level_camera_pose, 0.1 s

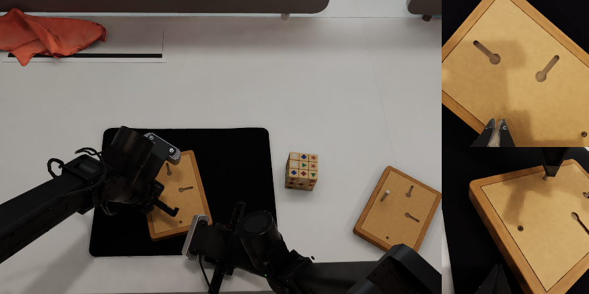R -18 842 285, -71 56 42, 30 -29 91, 0. L -112 810 365, 24 91 34, 82 0 -57, 6. Camera 857, 2 87 50, 100 -3 0
R495710321429556542530471591000 L472703341524591534582500443006

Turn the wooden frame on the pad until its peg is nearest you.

R497710324428558539527472592000 L472702342523591534583500444000
